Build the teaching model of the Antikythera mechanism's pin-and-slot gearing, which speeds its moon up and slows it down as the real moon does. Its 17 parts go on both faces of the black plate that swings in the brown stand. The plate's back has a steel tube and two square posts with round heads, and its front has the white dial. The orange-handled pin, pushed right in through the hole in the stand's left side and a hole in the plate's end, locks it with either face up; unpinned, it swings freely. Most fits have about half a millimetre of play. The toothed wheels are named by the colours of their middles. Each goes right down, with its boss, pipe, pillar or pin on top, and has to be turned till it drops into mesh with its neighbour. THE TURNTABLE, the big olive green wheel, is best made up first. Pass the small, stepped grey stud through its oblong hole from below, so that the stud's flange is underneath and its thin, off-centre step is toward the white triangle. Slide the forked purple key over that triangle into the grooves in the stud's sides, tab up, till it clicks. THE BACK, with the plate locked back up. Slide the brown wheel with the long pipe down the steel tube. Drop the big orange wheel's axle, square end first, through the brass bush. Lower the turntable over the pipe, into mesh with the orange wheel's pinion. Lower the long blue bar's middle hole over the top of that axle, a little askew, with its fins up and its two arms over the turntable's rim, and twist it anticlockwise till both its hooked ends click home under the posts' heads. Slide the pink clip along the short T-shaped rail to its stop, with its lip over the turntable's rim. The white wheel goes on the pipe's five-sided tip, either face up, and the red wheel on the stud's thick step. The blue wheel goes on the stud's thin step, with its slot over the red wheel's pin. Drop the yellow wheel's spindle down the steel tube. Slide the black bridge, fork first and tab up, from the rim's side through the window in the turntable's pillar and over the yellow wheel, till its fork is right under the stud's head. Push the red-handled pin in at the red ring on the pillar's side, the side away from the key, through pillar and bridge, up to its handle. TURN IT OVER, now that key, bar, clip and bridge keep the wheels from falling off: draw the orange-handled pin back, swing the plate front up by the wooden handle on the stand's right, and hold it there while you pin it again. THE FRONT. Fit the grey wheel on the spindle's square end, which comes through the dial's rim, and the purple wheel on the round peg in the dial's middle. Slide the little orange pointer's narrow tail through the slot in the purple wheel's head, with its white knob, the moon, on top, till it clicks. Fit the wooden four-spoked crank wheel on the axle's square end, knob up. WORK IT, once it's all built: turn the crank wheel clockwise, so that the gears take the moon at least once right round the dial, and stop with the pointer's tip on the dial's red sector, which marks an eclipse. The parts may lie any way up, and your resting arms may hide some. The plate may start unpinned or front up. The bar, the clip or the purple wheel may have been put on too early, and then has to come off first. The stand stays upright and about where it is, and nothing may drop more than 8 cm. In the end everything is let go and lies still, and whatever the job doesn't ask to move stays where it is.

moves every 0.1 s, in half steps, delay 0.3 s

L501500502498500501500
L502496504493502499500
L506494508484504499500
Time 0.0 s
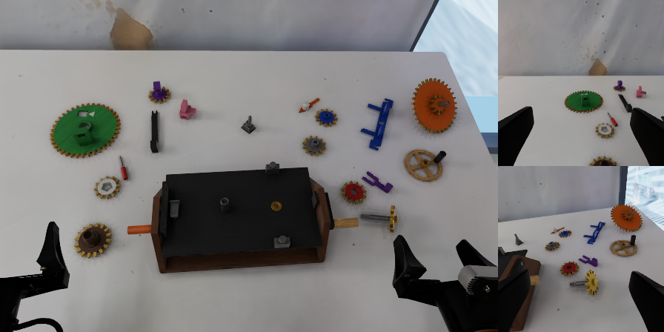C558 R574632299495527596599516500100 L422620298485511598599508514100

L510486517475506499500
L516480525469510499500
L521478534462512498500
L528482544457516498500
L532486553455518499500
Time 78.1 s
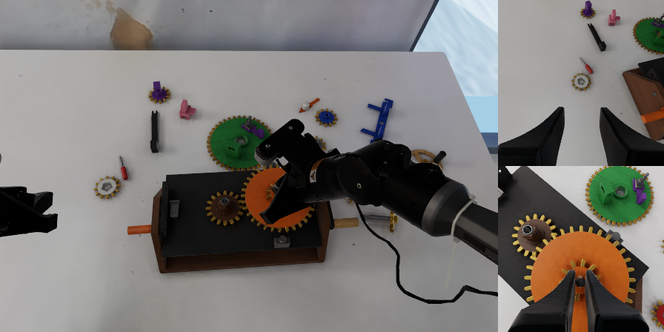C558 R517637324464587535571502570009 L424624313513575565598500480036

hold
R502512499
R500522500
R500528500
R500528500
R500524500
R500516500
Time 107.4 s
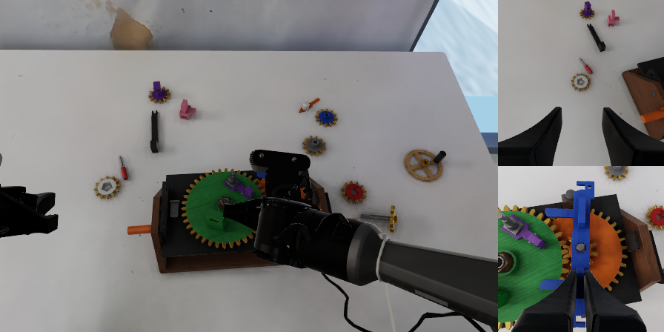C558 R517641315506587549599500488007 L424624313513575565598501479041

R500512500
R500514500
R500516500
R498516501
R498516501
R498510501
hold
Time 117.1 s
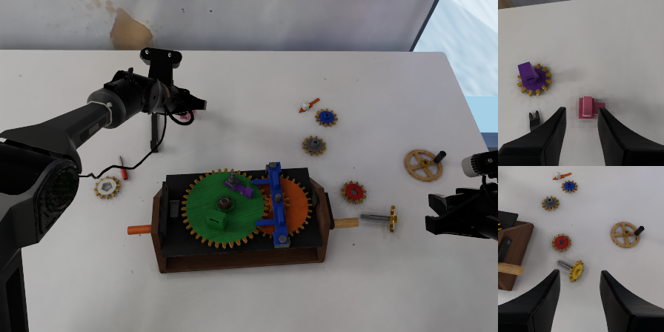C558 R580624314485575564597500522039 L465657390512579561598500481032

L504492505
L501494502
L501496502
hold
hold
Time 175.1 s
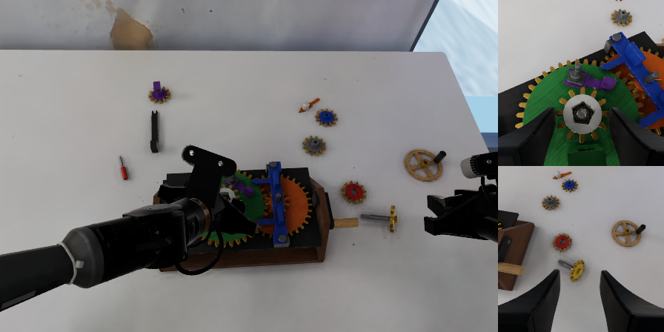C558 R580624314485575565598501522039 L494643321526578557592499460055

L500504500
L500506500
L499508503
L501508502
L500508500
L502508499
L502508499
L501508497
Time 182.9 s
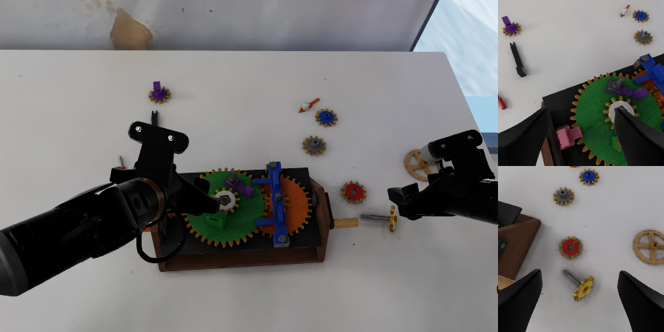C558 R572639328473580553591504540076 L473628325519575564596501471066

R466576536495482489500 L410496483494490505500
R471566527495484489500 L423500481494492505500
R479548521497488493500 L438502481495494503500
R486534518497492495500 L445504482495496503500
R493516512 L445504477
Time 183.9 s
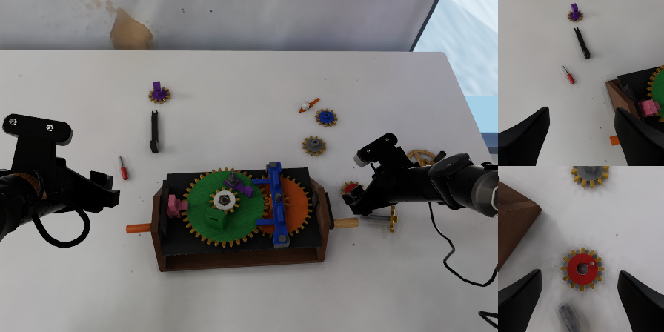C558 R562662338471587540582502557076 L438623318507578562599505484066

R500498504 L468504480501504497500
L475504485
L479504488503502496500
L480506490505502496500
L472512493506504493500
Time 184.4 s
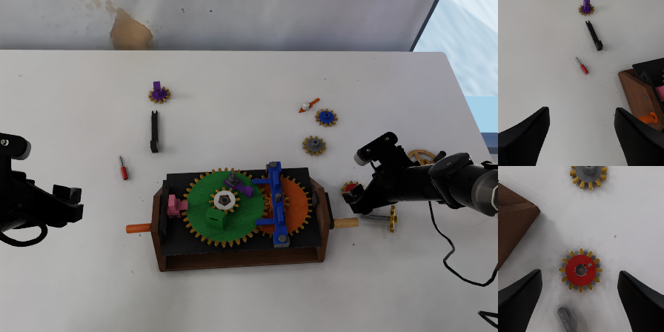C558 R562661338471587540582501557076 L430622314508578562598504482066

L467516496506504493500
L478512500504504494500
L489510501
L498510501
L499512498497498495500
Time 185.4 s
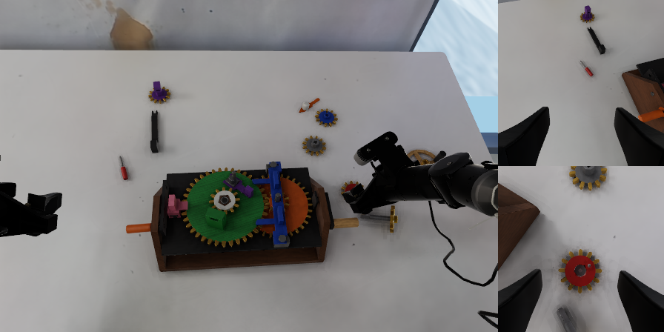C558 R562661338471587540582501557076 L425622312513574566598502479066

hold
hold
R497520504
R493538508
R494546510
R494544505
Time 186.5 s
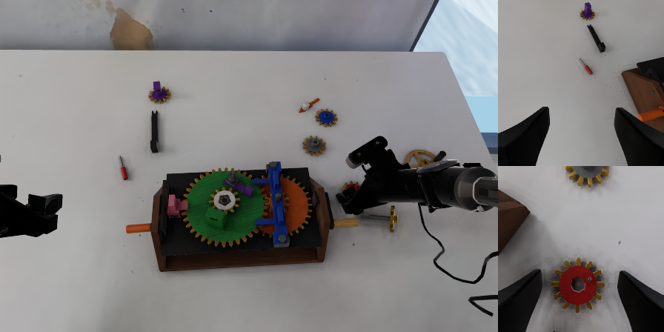C558 R561669342471586542582500557076 L424623312513574566598501480066

R498508487
R498506487497500499469
R498506487497500499469
R500504491497500499482
R501504493498502501491
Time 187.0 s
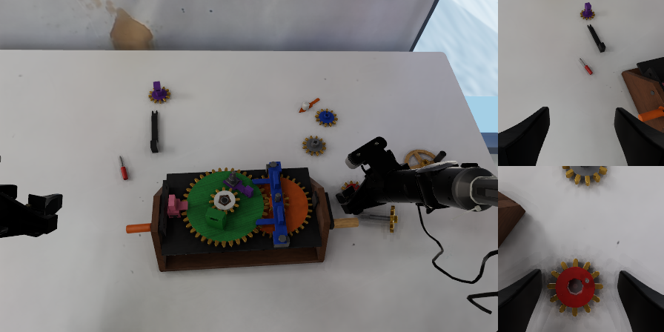C558 R561670342472586542583500556063 L424623312513574566598501480066

R501502493498500501491
R499502494498500501491
R499484494
R498466496
R497450499
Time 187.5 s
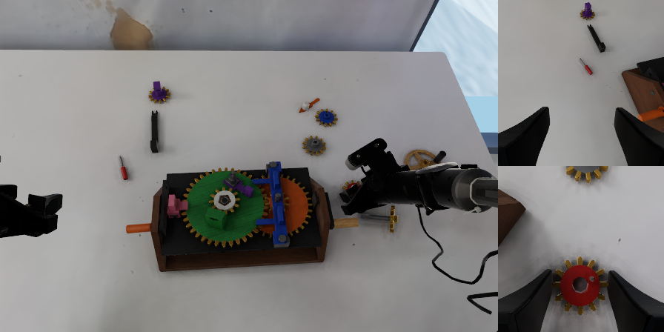C558 R561670341472586542583500556054 L424623312513574566598501480066

R495438504
R494448512
R496464515
R498476514
R498480514505498502490
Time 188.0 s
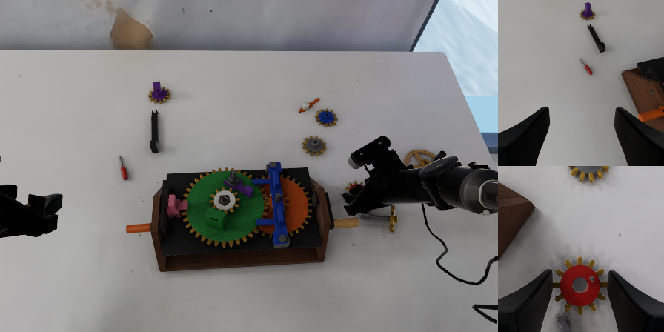C558 R561664339473588539583501556054 L424623312513574566598501480066

R497480517507498501490
R497480517507498501490
R498482514
R499488507
R499494503
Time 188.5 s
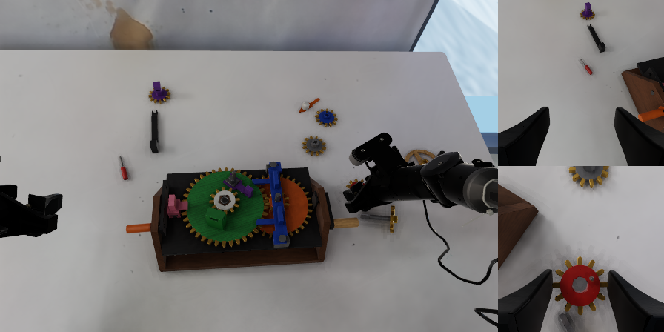C558 R561663340472587540583501556054 L424623312513574566598501480066

hold
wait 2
R466466507503500505490
R432432515504498509490
R404412512502498513490
R398414504499498512490
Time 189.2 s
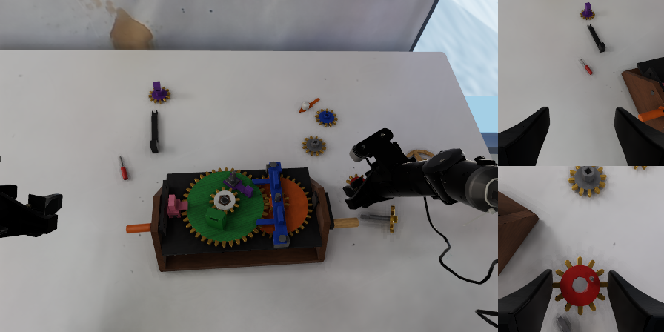C558 R560660341471586542583500556054 L424623312513574566598501480066

R400428494494500510490
R404440488490504507490
R411448485487506506490
R418454481486510504490
R427462482487512502490
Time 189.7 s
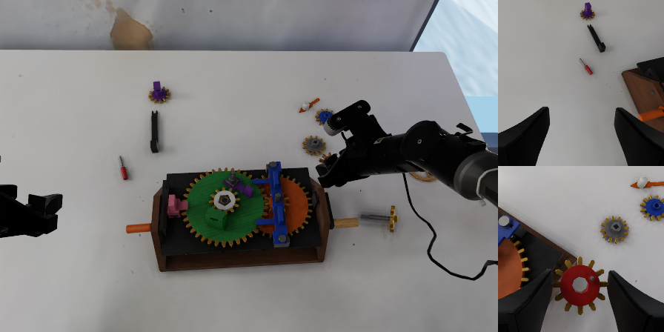C558 R540643343464584540581507559054 L424623312513574566598501480066

R434466483488514499490
R437470484491518495490
R439476484491520495490
R443484487493524494490
R443490487493526494490
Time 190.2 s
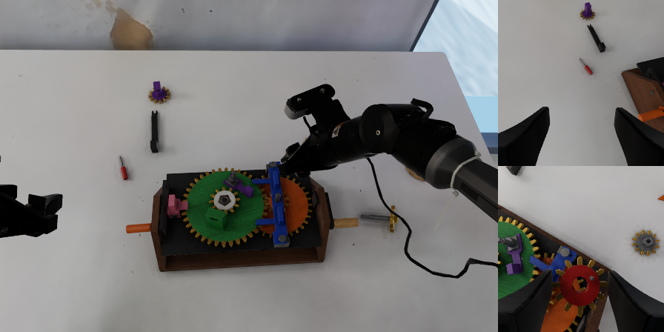C558 R524634339465587536584512553054 L424623312513574566598501480066

R444494489495528494490
R443494492497530493490
R442500494501532493490
R439506493503534492490
R438522496507536492490
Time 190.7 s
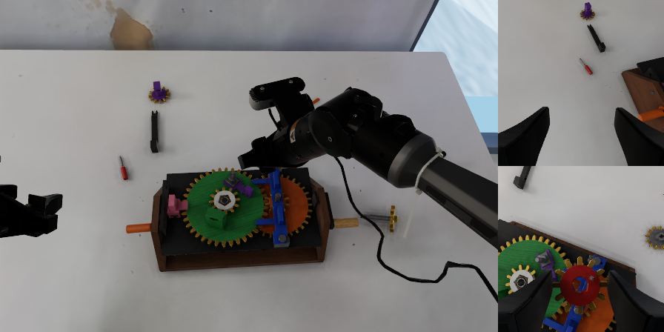C558 R512629336475589538592510538054 L424623312513574566598501480066

R437532494507536492490
R455544499506528493490
R471550500504520494490
R486542504503510496490
R490534502503506496490
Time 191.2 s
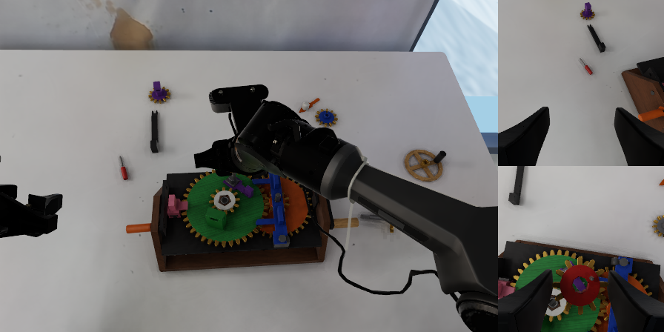C558 R499633334490588546599503515054 L424623312513574566598501480066

R492522502
R494518501
R494516501
R493514499
R494516501
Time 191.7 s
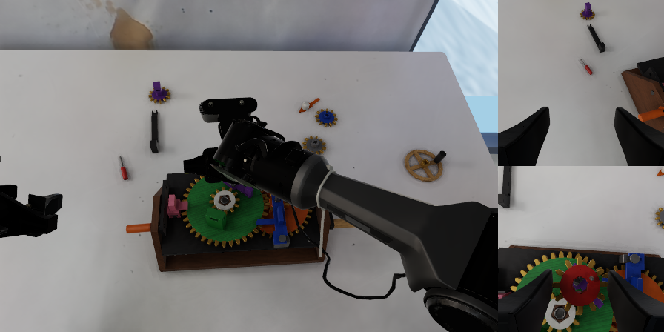C558 R498636335494588547599502511054 L424623312513574566598501480066

R494516501
R496514500
R496508500
hold
hold
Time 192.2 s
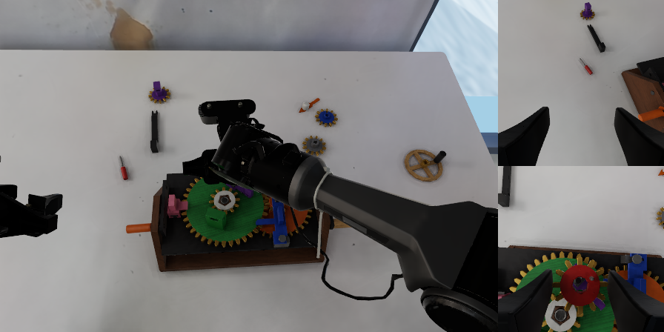C558 R498637335494588547599501511054 L424623312513574566598501480066

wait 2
R499506503504504505490
R501512506507506506490
R501512506507506506490
R499510503504502505490
R498510501
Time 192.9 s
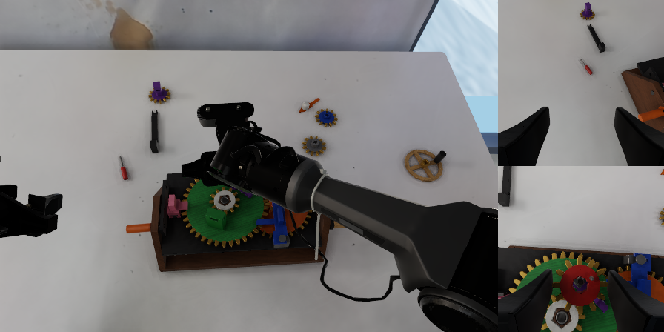C558 R497639335493587549599502510054 L424623312513574566598501480066

R497514499
R497514499
R499512498
R500508500
R502504499
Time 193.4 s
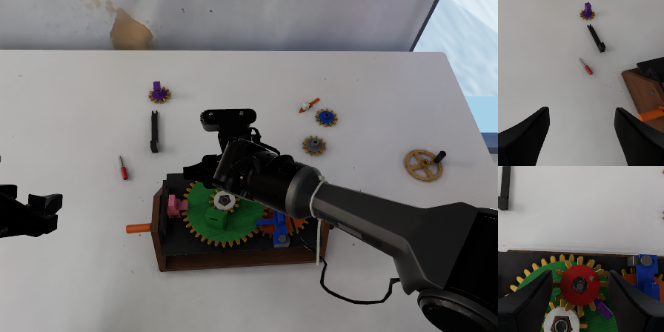C558 R497642336492586550600504509054 L424623312513574566598501480066

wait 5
R499504498501498497490
R499510498
R499512498
R499514498
R497514499
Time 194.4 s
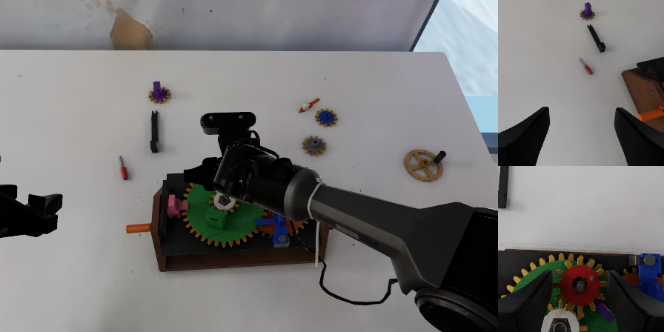C558 R497643336492586551600503509054 L424623312513574566598501480067

R497516499
R499512498
R502510499
R500504500
hold
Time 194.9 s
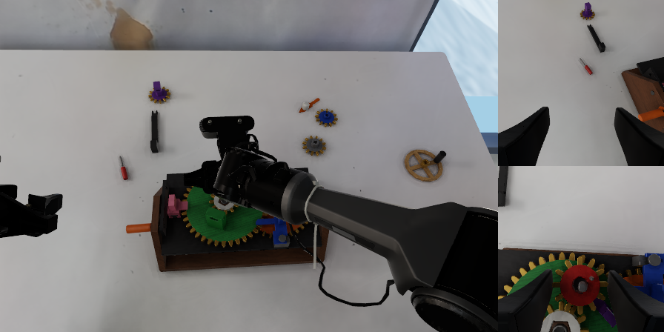C558 R497645335492586551599503510054 L424623312513574566598501480067

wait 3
R500504500
R498508501
R498506501
R498504501
hold
hold
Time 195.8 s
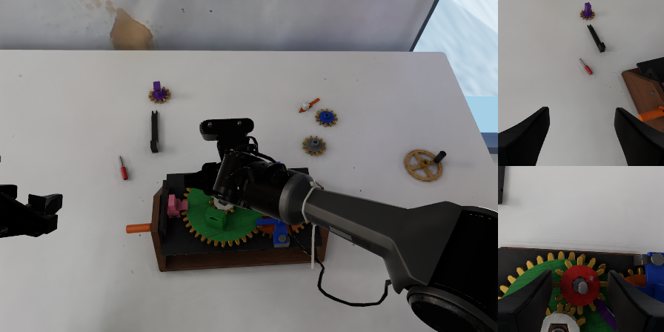C558 R497646335493586551599503510054 L424623312513574566598501480067

hold
hold
R498502501502498499514
R498502501502498499507
hold
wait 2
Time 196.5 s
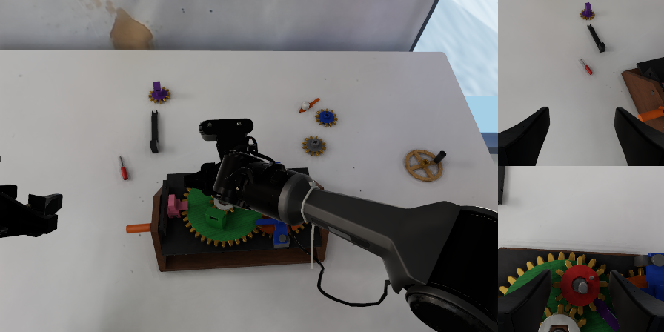C558 R496647336492586551599502511063 L424623312513574566598501480067

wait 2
R502484495
R502468490500502500500
R505454487
R505442487
R504452489
R502468495
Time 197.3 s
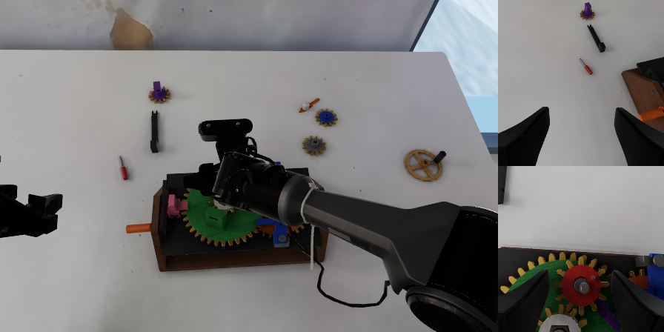C558 R497645335493585552599502510061 L424623312513574566598501480067

R502482495
R503486496
R501486497
R501486497
R502488499
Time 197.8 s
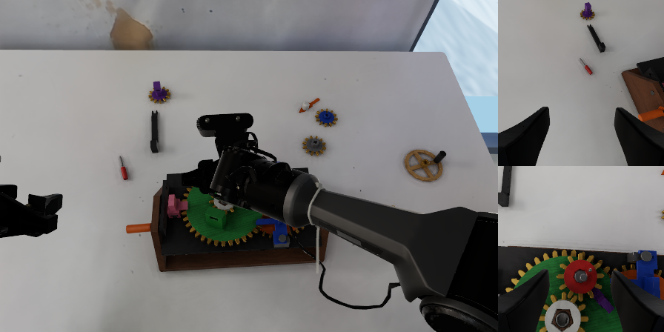C558 R497641334493585552599502510061 L424623312513574566598501480067

R502492499
R500496500
hold
hold
hold
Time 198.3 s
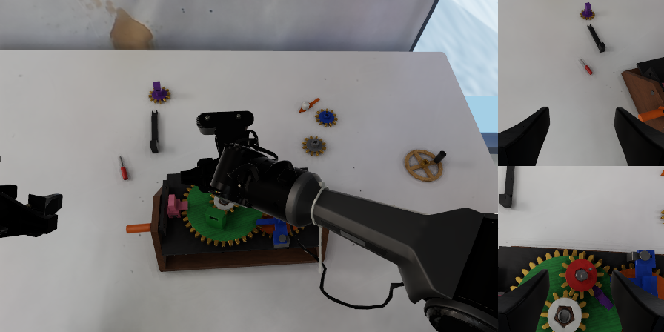C558 R497639333493585551599502510061 L424623312513574566598501480067

hold
R521498543503514501516
R539498586506530504516
R559504616508540503508
R571514621509544500500
R578522618510544498500
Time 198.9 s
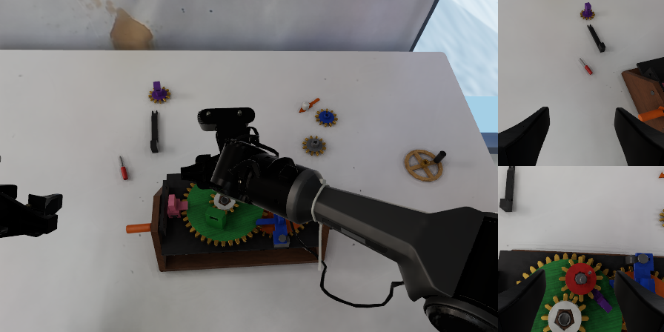C558 R498637339494584553600504505076 L424623312513574566598501480067

R583524613510542498500
R588532606507542497500
R593538602506540495500
R598548595506540493500
R600554590506538493500
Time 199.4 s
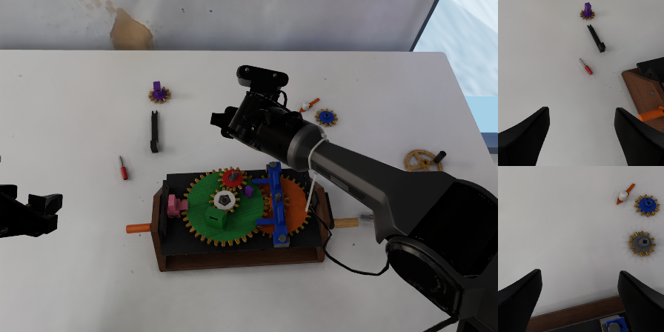C558 R513640362509581558597506475076 L424623312513574566598501480067

R605560581504538494500
R606564574503536492500
R600562561501532493500
R591558552501530493500
R578550538501524493500
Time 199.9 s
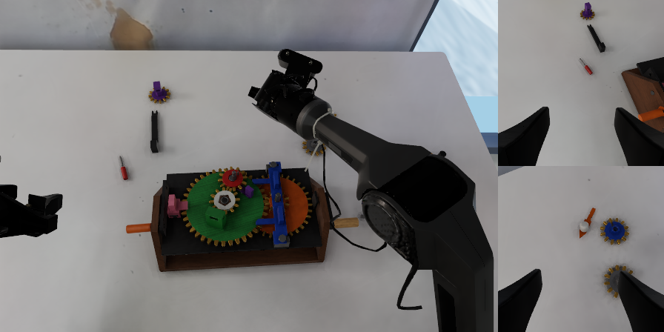C558 R533650380527579555587505451076 L424623312513574566598501480067

R568544532501520493500
R552534522502516495500
R539526517500512496500
R525516510500508496500
R515510504
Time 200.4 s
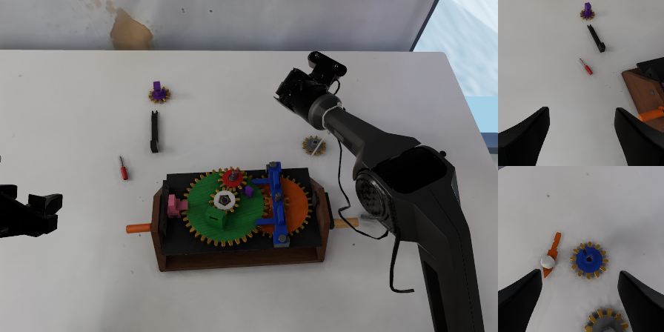C558 R547659388538578550578502437076 L424623312513574566598501480067

R510508502
R509508500
R509508500
R509510500
R507510501
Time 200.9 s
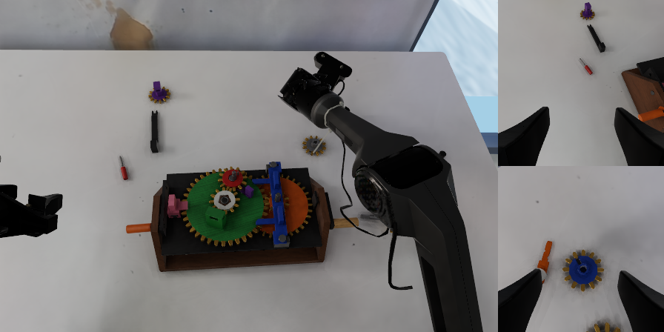C558 R549660389539578549576502435076 L424623312513574566598501480067

R506508499
R504504500
hold
hold
hold
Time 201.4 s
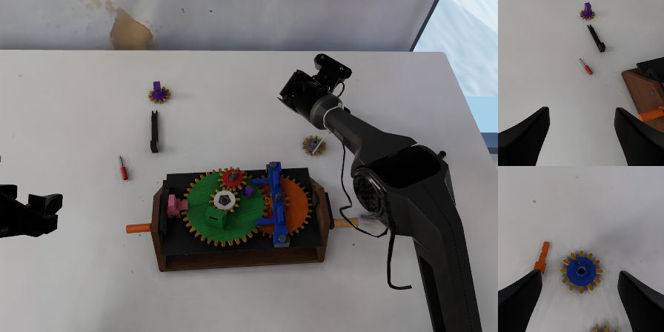C558 R550661390541577549576501435076 L424623312513574566598501480067

hold
R507518506
R512538512
R514548515
R510548517
R501532515
R495516513506496504500
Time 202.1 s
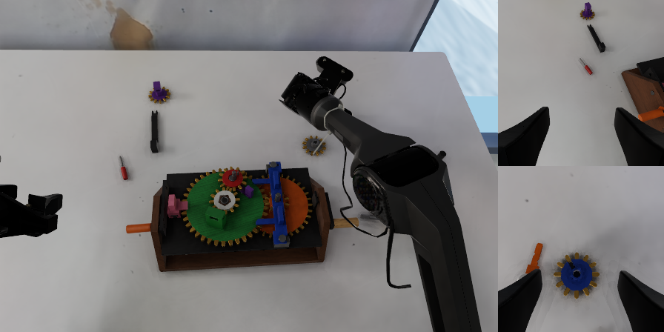C558 R554667390543577546574498433076 L424623312513574566598501480067

R493504512506496504500
R493504508
R495506503
R495506503
R495506503499498503468
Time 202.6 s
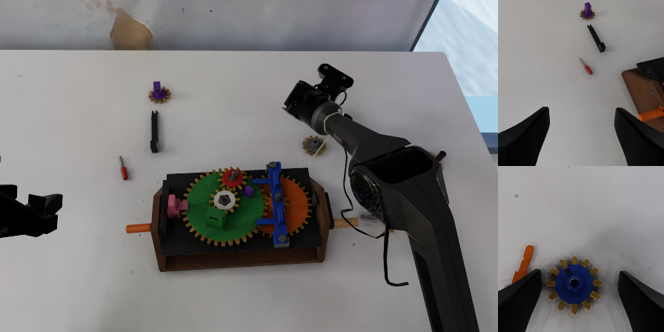C558 R554670392543577548575500433076 L424623312513574566598501480067

R496504502499498503468
R496502502500498500482
R496502500500498500491
R496502500500500500491
R497502499500500500491
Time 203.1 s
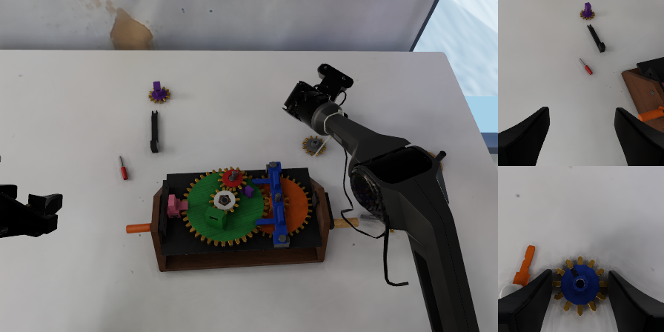C558 R554670392542577548575501434054 L424623312513574566598501480067

R497484499
R497466499
R497450499
R497434499
R500440500
R500454500
R502470499
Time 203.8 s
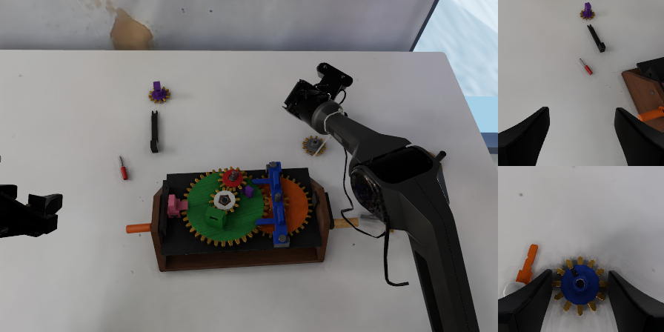C558 R553668392541577548576500435054 L424623312513574566598501480067

R503476496
R503476496
R503476496
R502480499
R500484500
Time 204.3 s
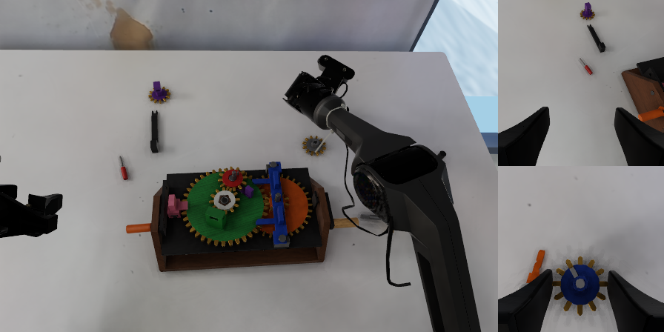C558 R553664392541577549576501435054 L424623312513574566598501480067

R500492500
hold
hold
hold
R458484482498484501490
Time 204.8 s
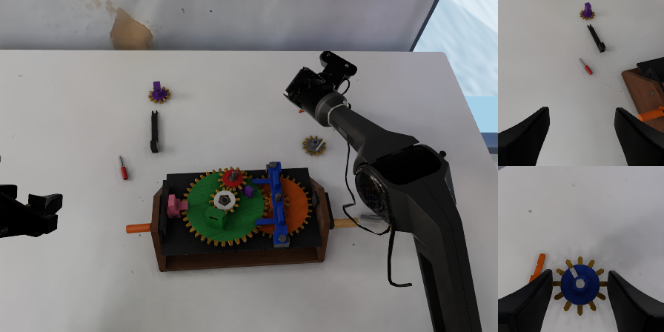C558 R553662392542577549575501434054 L424623312513574566598501480067

R419464465498468501490
R392452450498456501490
R376450444499450503490
R380454438499448503490
R385458431499448503490
R393460425499450503490
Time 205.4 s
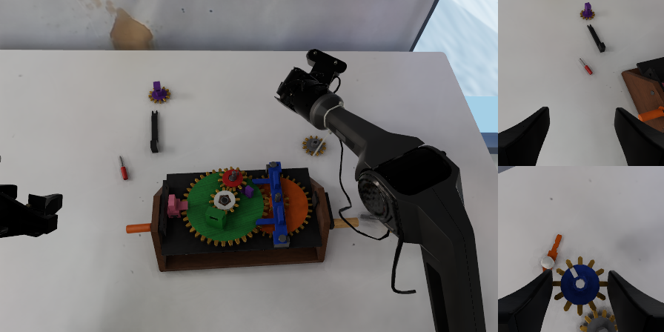C558 R540653385533577554586500449054 L424623312513574566598501480067

R397460418501450502490
R402462411501448502490
R406464405501448502490
R413466400501448502490
R417466395503448501490
